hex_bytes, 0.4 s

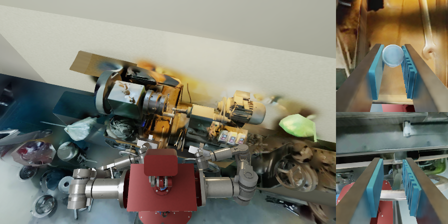R 244 1326 404, 21 91 36, 94 -9 -33, 20. L -123 1362 497, 12 84 54, 97 0 -23, 18. Camera 1406, 0 88 48, 100 0 0

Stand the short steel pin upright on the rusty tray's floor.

800800800800800800BCE7D47FE831800800800D58
